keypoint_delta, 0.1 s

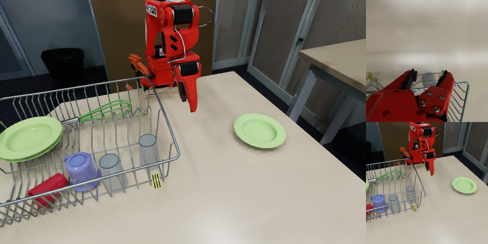R 13 251 351, 5 99 -13, 33 -14 -93, 38. Camera 382, 1 66 75, 100 -1 0

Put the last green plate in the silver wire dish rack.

R530517515496501501512499498
